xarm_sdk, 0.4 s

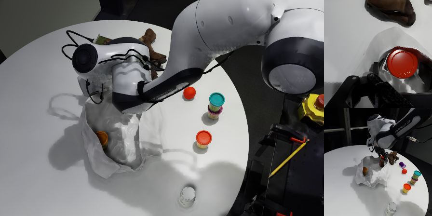R 714 -63 103, -2 -42 -91, -100 1 1, 59. Camera 391 425 972, 18 -46 -87, -93 -37 0
arm.set_servo_cartesian([714.1, -62.5, 103.3, 179.3, -24.9, -90.4])
arm.set_gripper_position(601)

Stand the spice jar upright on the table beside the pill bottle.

arm.set_servo_cartesian([716.2, -60.5, 103.9, 179.5, -24.8, -90.7])
arm.set_gripper_position(598)
